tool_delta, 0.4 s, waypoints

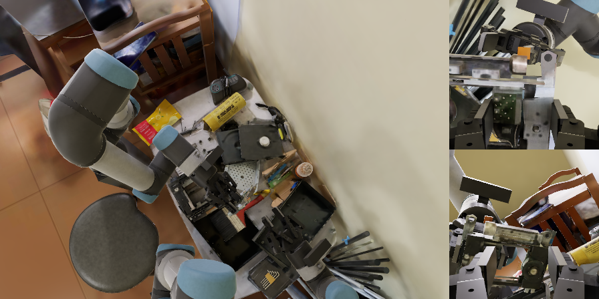R 140 1059 2, -60 0 80, 69 50 52, 41. L 34 1055 41, 73 16 -67, -37 -72 -59, 42. Camera 1318, 0 98 19, 100 0 0

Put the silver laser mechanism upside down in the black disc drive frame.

R521489475500500500499 L484486490525501477460
